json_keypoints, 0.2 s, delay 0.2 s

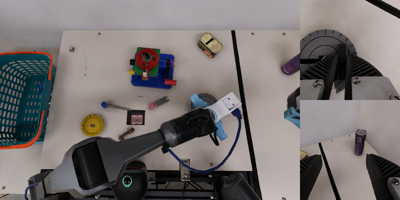R 235 -420 289, 84 -39 -38, -42 -91 1, 68. L 246 -240 57, 27 -41 -87, -85 -53 -2, 12. Camera 109 -27 685, 29 1 -96, 1 -100 -1
{"right": {"points": [133.9, -372.5, 333.8, 253.1, -379.5, 288.3, 216.0, -459.6, 288.7]}, "left": {"points": [213.2, -191.5, 161.7, 232.3, -248.8, 56.7, 259.4, -232.0, 57.3]}}

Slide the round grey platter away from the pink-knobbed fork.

{"right": {"points": [134.0, -372.6, 333.5, 253.5, -379.2, 288.0, 215.8, -460.1, 288.4]}, "left": {"points": [213.6, -192.9, 166.0, 238.1, -249.7, 62.7, 255.1, -239.2, 62.9]}}
